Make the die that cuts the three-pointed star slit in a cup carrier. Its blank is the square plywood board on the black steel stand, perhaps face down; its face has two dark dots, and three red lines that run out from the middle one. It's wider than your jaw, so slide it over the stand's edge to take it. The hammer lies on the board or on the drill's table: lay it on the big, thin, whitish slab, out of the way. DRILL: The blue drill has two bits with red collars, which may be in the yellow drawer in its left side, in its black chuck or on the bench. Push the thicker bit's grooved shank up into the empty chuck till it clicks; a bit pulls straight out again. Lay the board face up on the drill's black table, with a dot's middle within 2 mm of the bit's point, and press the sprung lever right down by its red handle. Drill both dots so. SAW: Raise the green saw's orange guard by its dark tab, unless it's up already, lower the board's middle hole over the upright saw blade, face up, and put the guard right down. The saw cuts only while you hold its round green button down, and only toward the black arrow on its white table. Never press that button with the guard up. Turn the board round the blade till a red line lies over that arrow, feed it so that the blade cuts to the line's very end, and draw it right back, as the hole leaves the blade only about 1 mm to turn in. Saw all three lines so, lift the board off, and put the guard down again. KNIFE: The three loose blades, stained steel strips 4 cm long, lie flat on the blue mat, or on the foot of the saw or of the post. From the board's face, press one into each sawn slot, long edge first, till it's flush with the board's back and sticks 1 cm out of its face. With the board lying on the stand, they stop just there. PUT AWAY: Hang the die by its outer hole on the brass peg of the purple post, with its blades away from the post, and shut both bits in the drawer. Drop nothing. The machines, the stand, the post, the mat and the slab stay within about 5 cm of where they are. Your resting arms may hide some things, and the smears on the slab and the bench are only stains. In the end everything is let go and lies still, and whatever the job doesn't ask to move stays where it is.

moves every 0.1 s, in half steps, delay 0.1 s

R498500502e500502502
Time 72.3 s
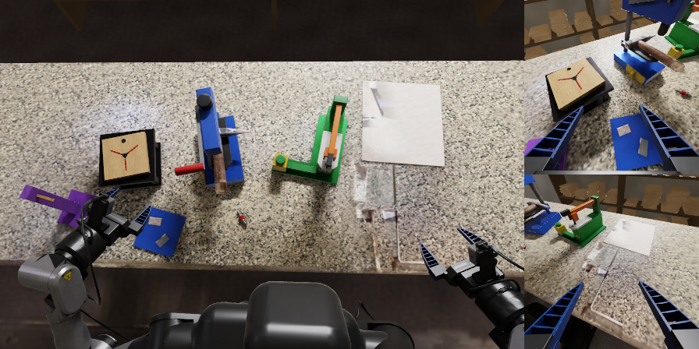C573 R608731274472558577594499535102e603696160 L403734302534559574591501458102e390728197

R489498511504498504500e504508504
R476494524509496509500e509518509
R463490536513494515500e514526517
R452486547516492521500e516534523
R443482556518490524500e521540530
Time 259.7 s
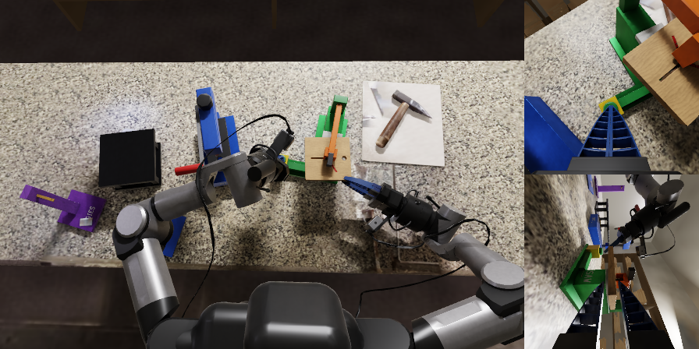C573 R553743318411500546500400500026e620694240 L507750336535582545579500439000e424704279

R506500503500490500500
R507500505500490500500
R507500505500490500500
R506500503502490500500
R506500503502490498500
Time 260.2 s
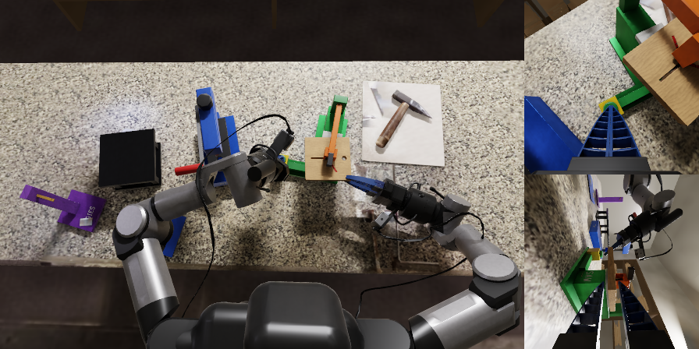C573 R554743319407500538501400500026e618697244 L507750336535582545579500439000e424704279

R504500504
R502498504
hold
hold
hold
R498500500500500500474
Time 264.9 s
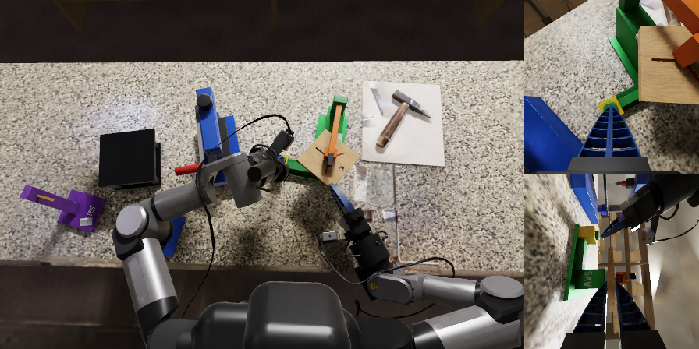C573 R543743313454500589500400500014e622701232 L507750336535582545579500439000e424704279

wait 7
L500506502
L500512502
L498516500
L500518498
L500512500
L500514498
L500516498
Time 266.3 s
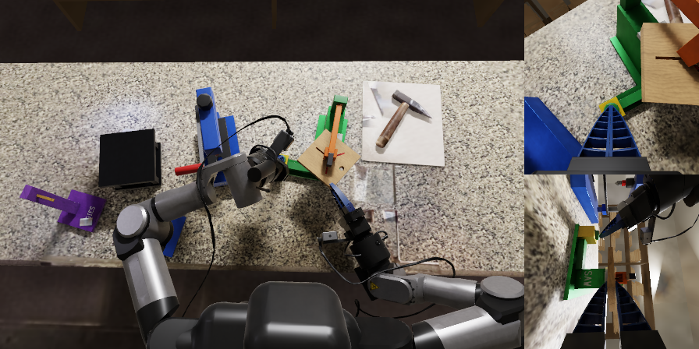C573 R543743313454500589500400500014e622701231 L507752337535582546579500439000e424705278

L500516496
L500516496
L500516496
L500516496
L500512496
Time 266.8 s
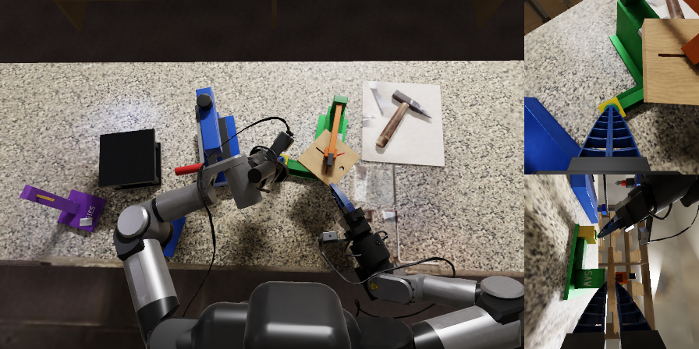C573 R543743313454500589500400500014e622701231 L507753337535581546579501439000e424706278

L500510496
R502500504 L498510496
R503500506 L498512496
R503500508 L498512496
R503500508 L498512496
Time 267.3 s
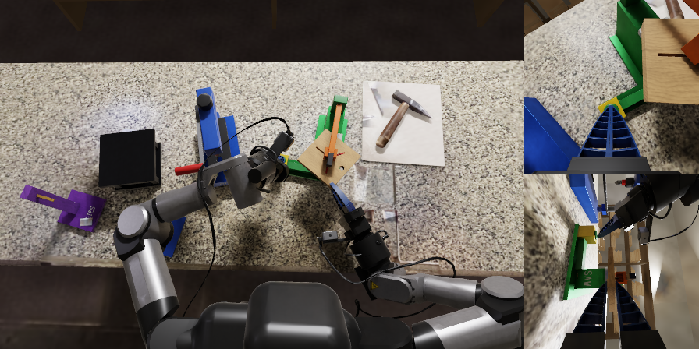C573 R543743314454500589500400501014e622701231 L507753337535581546579501439000e424706278

R503500508 L498510496
R503500508 L498510496
R503500508 L498510496
R503500508 L498510496
R501500506 L498510496
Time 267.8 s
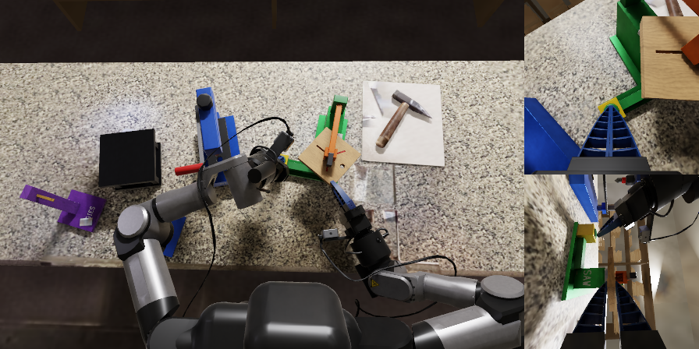C573 R544743315454500589500400501014e622701232 L507753337535581546579501439000e424706278

R500500504 L498510496
L498510496
L498510496
L498510496
L498510496
L498510496
L498510496
L498510496
L498510496
L498510496
L498510496
L498510496
R500500504500504500490 L498510496
R499500506500508500490 L498510496
R499500506500508500490 L498510496
R499500506500508500490 L498510496
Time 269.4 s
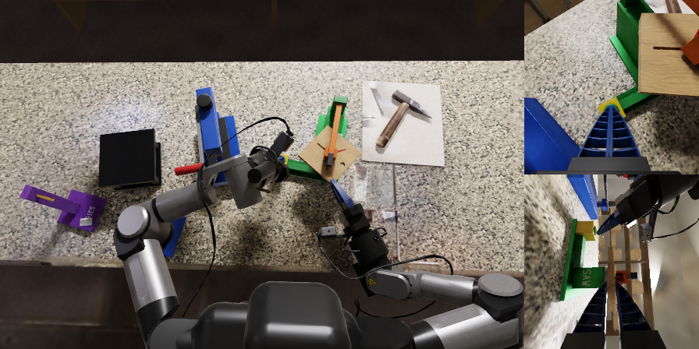C573 R544743317457500590500400500014e622702233 L507753337535581546579501439000e424706278

R499498506500508502490 L498510496
R499498506500506502490 L498510496
R501500506 L498510496
R503500508 L498510496
R503500508 L498510496
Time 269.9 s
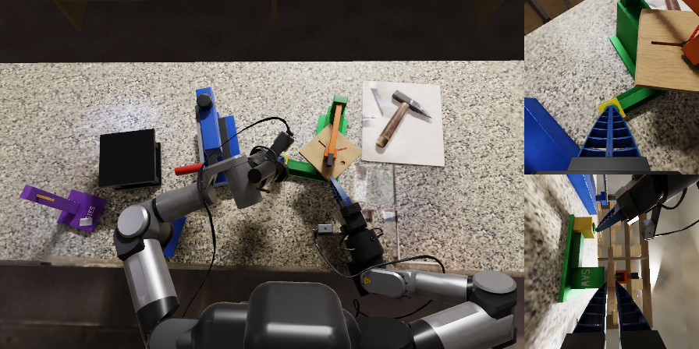C573 R543743318461500592500400500014e620705234 L507753337535581546579501439000e424706278

R503498508 L498510496
R503498508 L498510496
R503500510 L498510496
R503500508 L498510496
R503498508 L498510496
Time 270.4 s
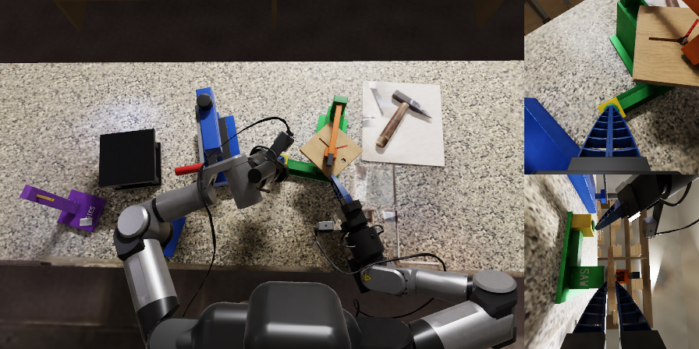C573 R544743320461500592500400500014e620705235 L507753337535581546579501439000e424706278

R503498508 L498510496
R503500508 L498510496
R503500506 L498510496
R503500506 L498510496
R503500506 L498510496
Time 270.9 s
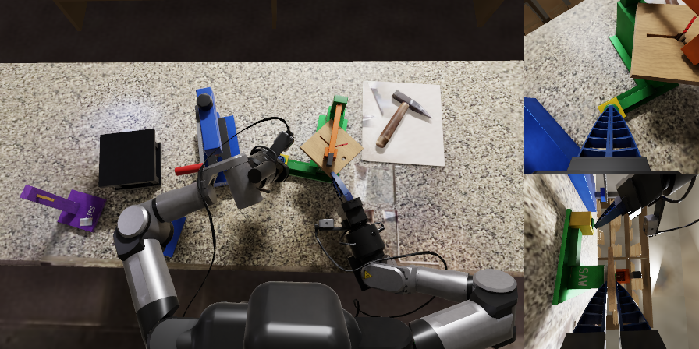C573 R545743322461500592500400500014e620705235 L507753337535581546579501439000e424706278

R502498504 L498510496
R503498506 L498510496
R503500508 L498510496
R503500506 L498510496
R502500504 L498510496
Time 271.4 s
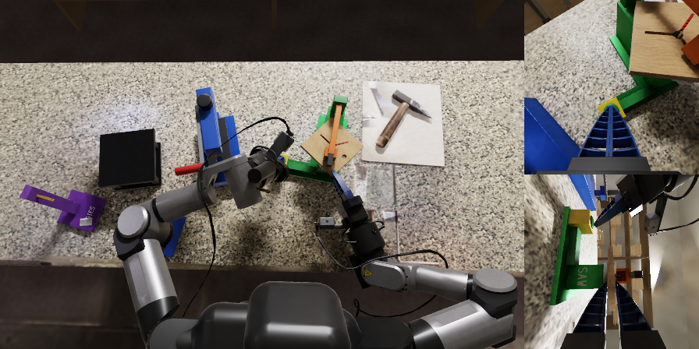C573 R545743323461500592500400500014e620704236 L507753337535581546579501439000e424706278

R503500506 L498510496
R503500506 L498510496
R503498506 L498510496
R503498506 L498510496
R502500504 L498510496
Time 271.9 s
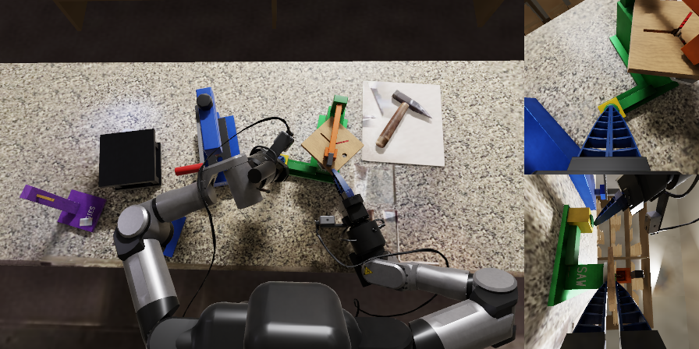C573 R545743324461500592500400500014e620704236 L507753337535581546579501439000e424706278

R502500504 L498510496
R502498504 L498510496
R502498504 L498510496
R502500504 L498510496
R502500504 L498510496
R502498504 L498510496
R502500504 L498510496
R502500504 L498510496
R502498504 L498510496
R502498504 L498510496
R502500504 L498510496
R502500504 L498510496
R502498504 L498510496
R504500504500498500490 L498510496
R504500504500492500490 L498510496
R506500503500490500490 L498510496
R506500501500490498490 L498510496
R506500501500490498490 L498510496
R506500501500490498490 L498510496
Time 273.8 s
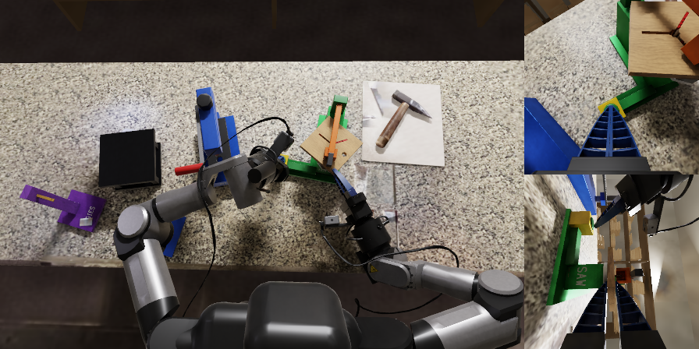C573 R546743324454500589501400500014e621701235 L507753337535581546579501439000e424706278

R506500497 L498510496
R503500494 L498510496
R501502492 L498510496
R501502492 L498510496
R501504490 L498510496
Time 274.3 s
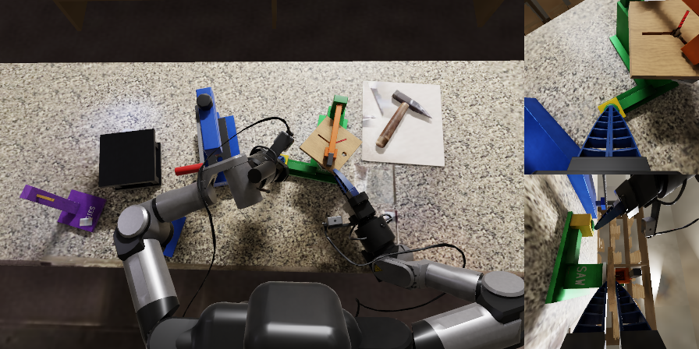C573 R546743324451500587500400500014e622699234 L507753337535581546579501439000e424706278

R501504490 L498510496
R501504490 L498510496
R501504488 L498510496
R501504490 L498510496
R501506494 L498510496
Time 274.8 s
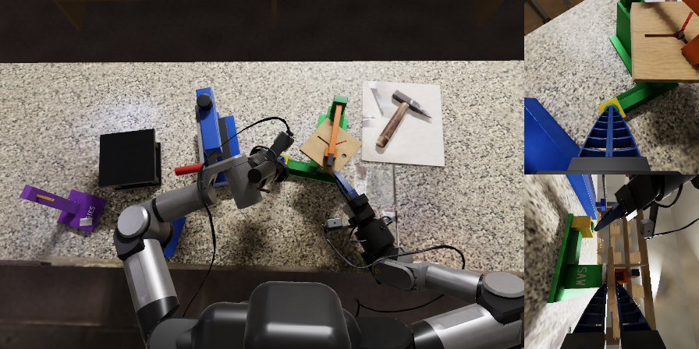C573 R546742322451500587500400500014e622699234 L507753337535581546579501439000e424706278

R502506496 L498510496
R502506496 L498510496
R502506496 L498510496
R502506496 L498510496
R502506498 L498510496
R502504498 L498510496
L498510496
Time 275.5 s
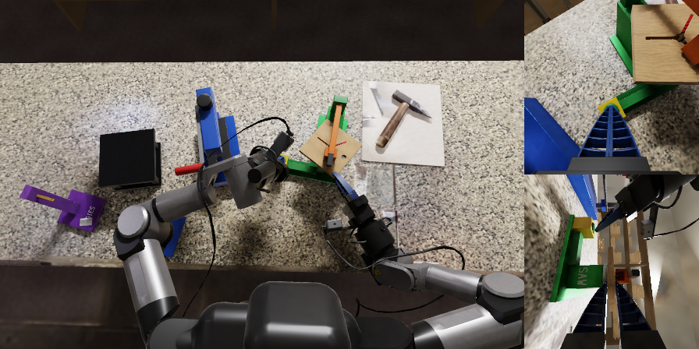C573 R546743322451500587500400500014e622699233 L507753337535581546579501439000e424706278

L498510496
L498510496
L498510496
L498510496
R502502498 L498510496
R499504494 L498510496
R499502490 L498510496
R497502486 L498510496
R497500484 L498510496
R497500484 L498510496
R497500484 L498510496
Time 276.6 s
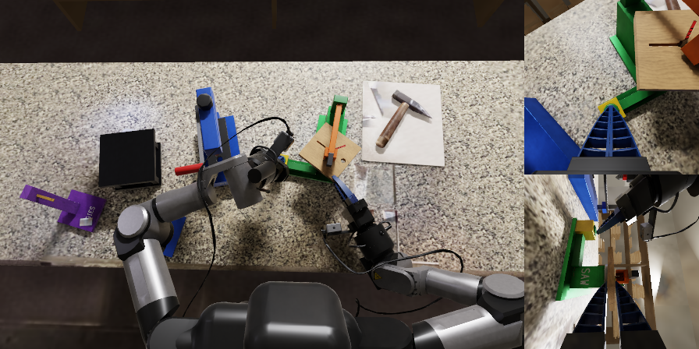C573 R545743318451500587500400500014e622699232 L507753337535581546579501439000e424706278

R497500486 L498510496
R499500492 L498510496
R497500492 L498510496
R497500488 L498510496
R497500490 L498510496
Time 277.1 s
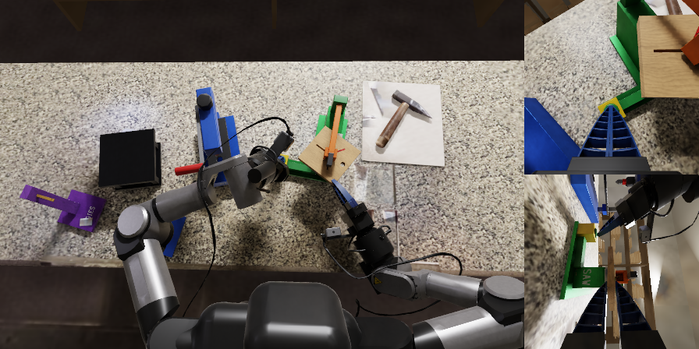C573 R545743316451500587500400500014e623699232 L507753337535581546579501439000e424706278

R497500494 L497506494
L497502494
R498500496 L497500494
L500498496
L500494496
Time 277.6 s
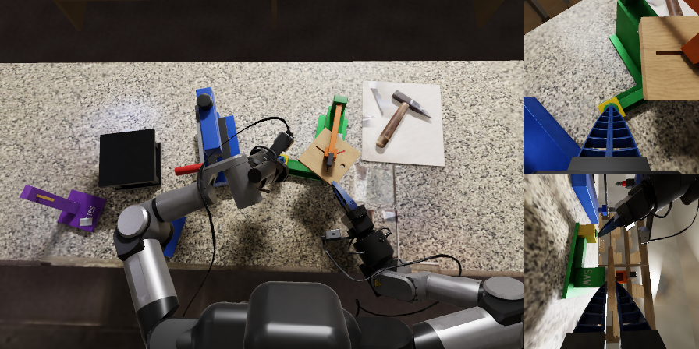C573 R545743315451500587500400500014e623699231 L507753337535582546579500439000e424706278

L500492498
R498500496 L500492498
R498500496 L500494498
L498494498
R498500498 L498492498
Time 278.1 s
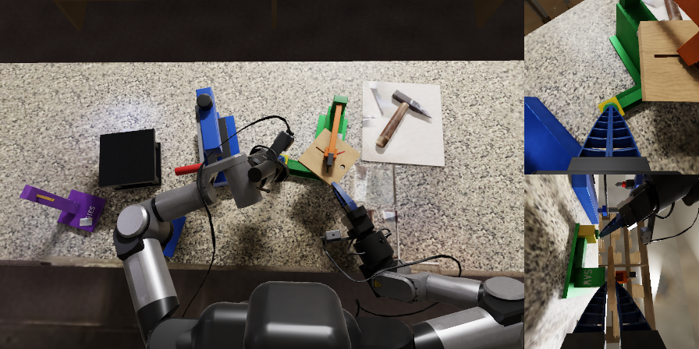C573 R545743314451500587500400500014e623699231 L507752337535582545579500439000e424705278

L500490498
R498500498 L500490498
R498500496 L502490500
L502488502
L502492502
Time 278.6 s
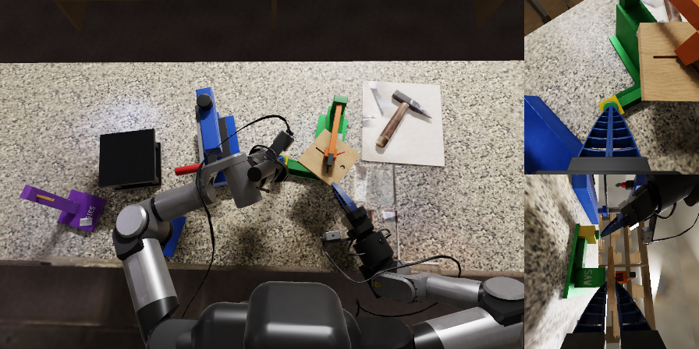C573 R544743314451500587500400500014e623699231 L506751336535582545579500439000e424704278

L500494502
L500494502
L500494502
L500496502
L500496502
L500496502
L500496502
L500496502
L500496502
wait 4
R494500501500510500490
R490500499500516500490
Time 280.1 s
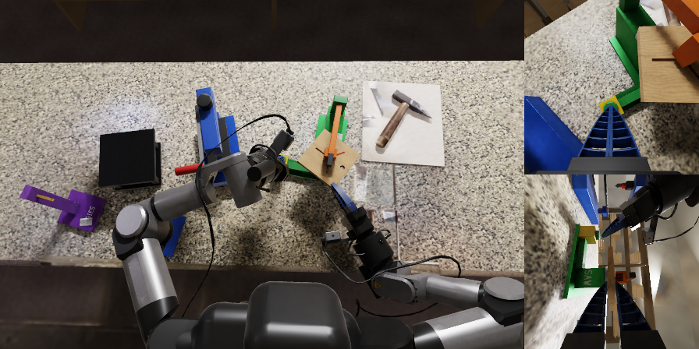C573 R544743314453500588499400500014e622700231 L506750336535582545579500439000e424704279

R486500497500514504490
R488500499500512502490
R488500499498512502490
R490500499498512502490
R490500501500510502490
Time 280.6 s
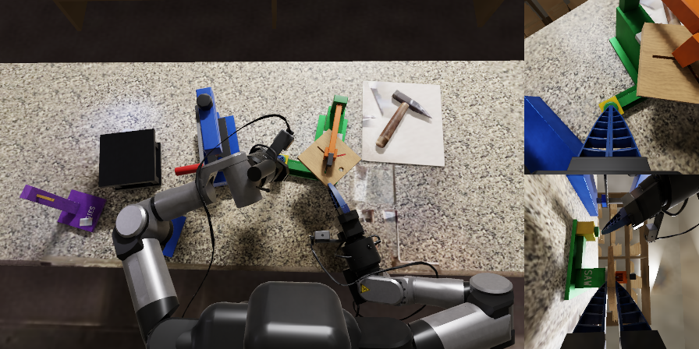C573 R542743313464500593499400500014e620708233 L506750336535582545579500439000e424704279

R490500501500508502490
R492500501500510502490
R492500501500510500490
R494500501
R496500500500506502490
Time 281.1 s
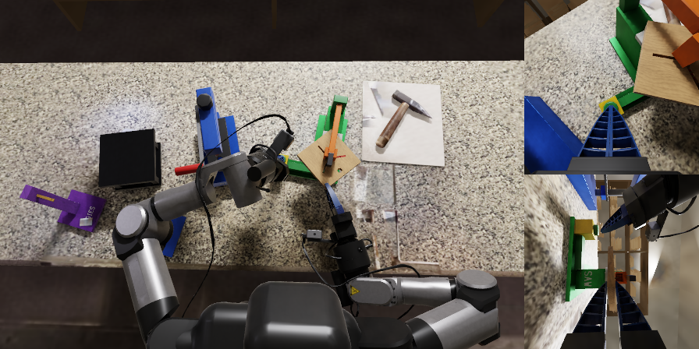C573 R540743313471500596499400500014e616716235 L506750336535582545579500439000e424704279

R496500502500508502490
R494500503500510502490
R494500503500510500490
R494500503498508500490
R494500503498508502490
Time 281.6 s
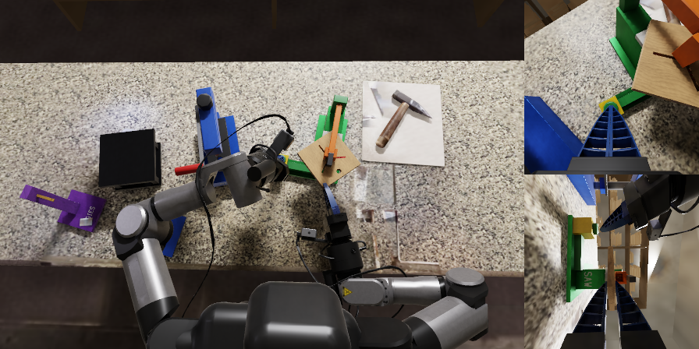C573 R538743314479500598499400500014e613722237 L506750336535582545579500439000e424704279

R492500503500510502490
R494500503500506500490
hold
hold
hold
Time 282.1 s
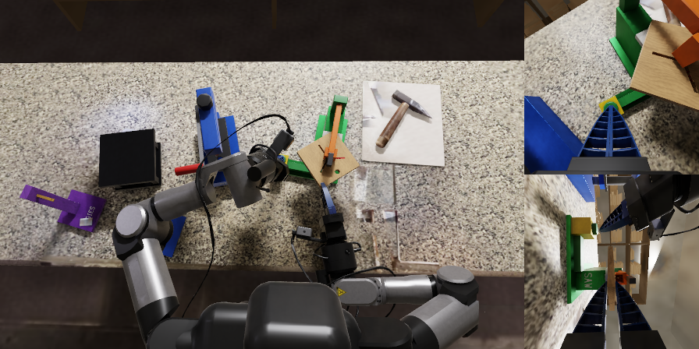C573 R537743314482500598500400500014e610726238 L506750336535582545579500439000e424704279

hold
R502500502500500500514
R502500500500500500514
R502500500500500500511
hold
R510498501502484500500
R520498502502466500500
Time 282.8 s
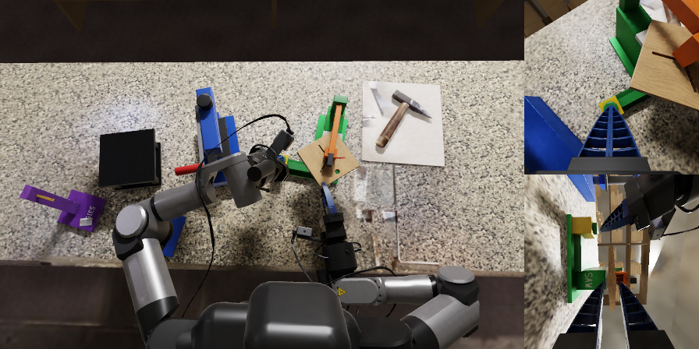C573 R537743314480500598501400501026e611723237 L506750336535582545579500439000e424704279

R537498509502464496500
R537500511501468494500
R525498510501482494500
R523500510502480496500
R519498510502468500500
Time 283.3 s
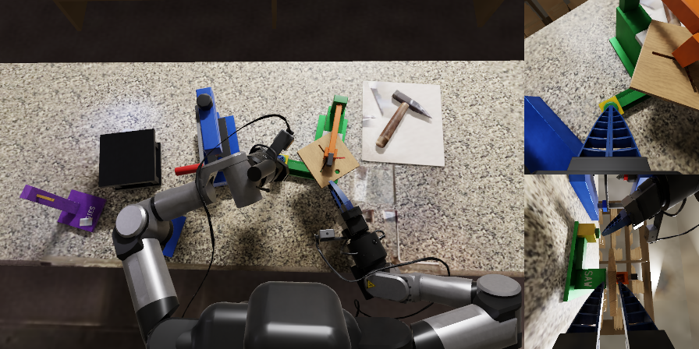C573 R542743315454500589501400501026e622702232 L506750336535582545579500439000e424704279

R525502514503482494500
R521500514504484496500
R513498511500472500500
R524500516502480496500
R520498516504482496500
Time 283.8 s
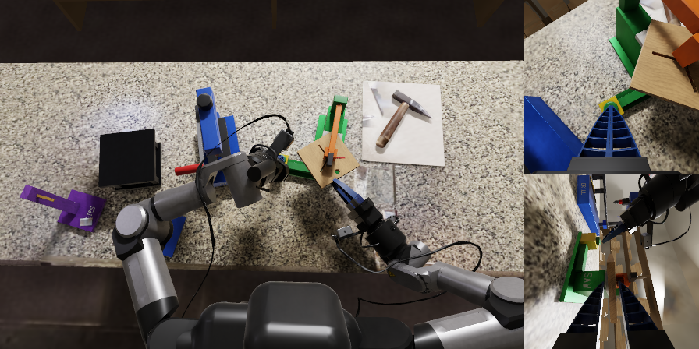C573 R546743317435500576502400501026e623694231 L506750336535582545579500439000e424704279

R511500511502478498500
R518500516502480496500
R513498515502480498500
R509498515504480500500
R507500513504482500500
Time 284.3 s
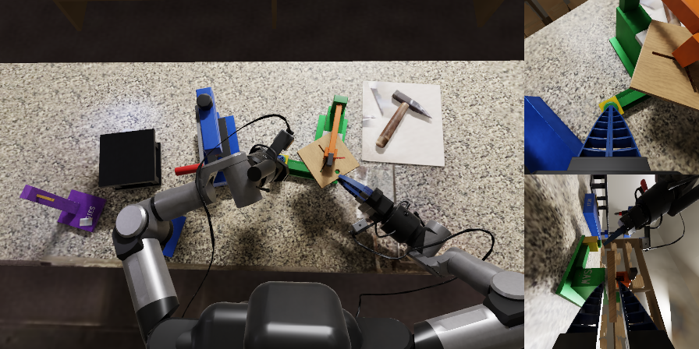C573 R549743319422500563501400501026e622692234 L506750336535582545579500439000e424704279

R507500511502484498500
R505500508502490498500
R503498508502492500500
R501500506500488500500
R501500508502486498500
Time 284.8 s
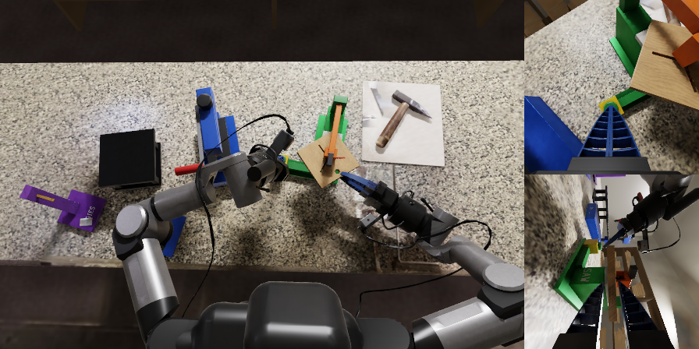C573 R551743321415500553501400501026e620694239 L506750336535582545579500439000e424704279

R501498508502488498500
R501500508500490500500
R503500506500490500500
R500500504502492500500
R501500506502492500500
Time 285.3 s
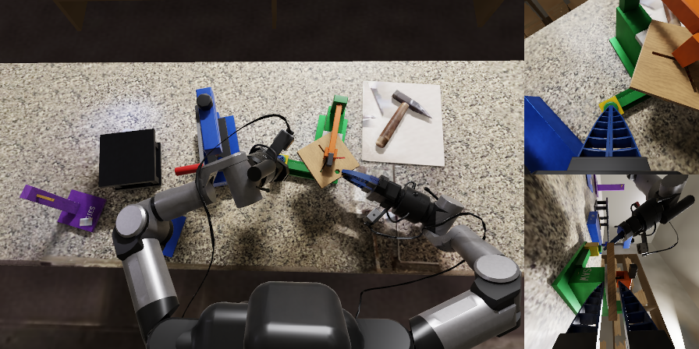C573 R551743323411500545500400501026e618696243 L506750336535582545579500439000e424704279

R498502504500488500500
R501500506500488498500
R501500508502490498500
R501500508502490500500
R499502506500488500500
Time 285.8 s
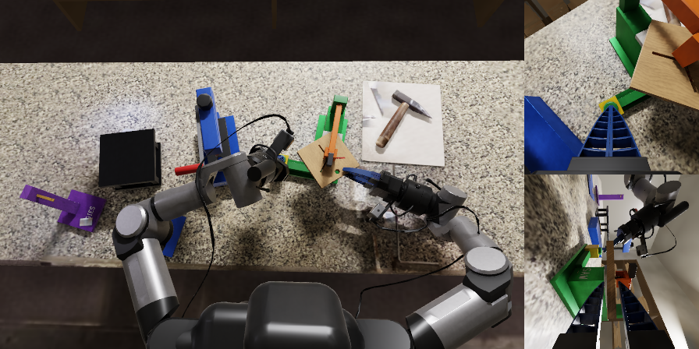C573 R552743324407500537500400500026e615699248 L506750336535582545579500439000e424704279

R501502506500488498500
R500500504502494498500
hold
hold
hold
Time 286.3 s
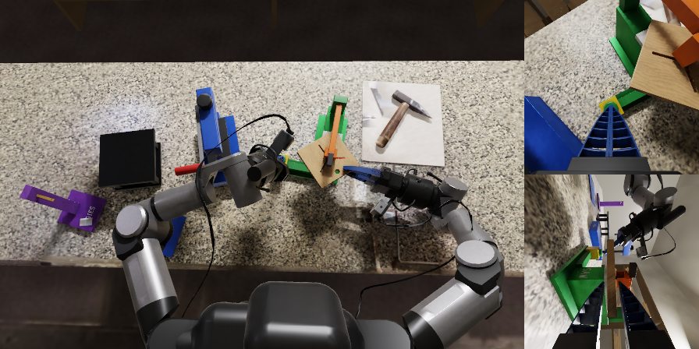C573 R552743325405500532500400500026e612701251 L506750336535582545579500439000e424704279

R498500498500500500474
R498500498500500500474
R500500500500500500487
R500500500500498500487
R500500500500498500487
